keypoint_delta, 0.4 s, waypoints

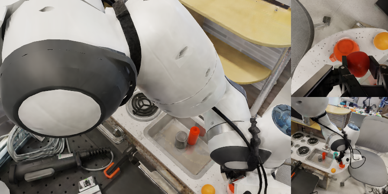R 260 760 249, 0 100 0, -99 0 11, 40. Camera 856, 0 82 58, 100 0 0

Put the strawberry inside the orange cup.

R516517495459499503539499495
